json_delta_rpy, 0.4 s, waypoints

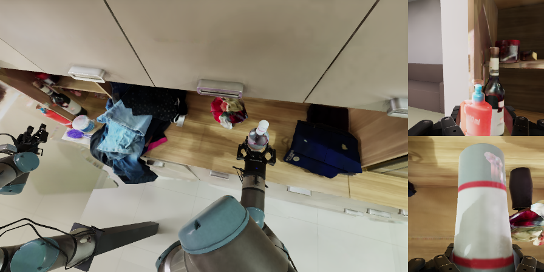R 589 -394 204, 98 2 -21, -2 100 0, 74. L 467 655 205, 93 34 -11, 35 -94 0, 62. Camera 306 -318 876, 35 19 -92, 22 -97 -12

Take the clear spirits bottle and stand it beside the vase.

{"right": {"position": {"x": 126.7, "y": -37.5, "z": -50.0}, "rotation": {"roll": 0.0, "pitch": 0.0, "yaw": 5.7}, "grip": 0.55}, "left": {"position": {"x": -0.4, "y": 0.4, "z": -1.0}, "rotation": {"roll": 0.0, "pitch": 0.2, "yaw": 0.0}, "grip": 0.70}}
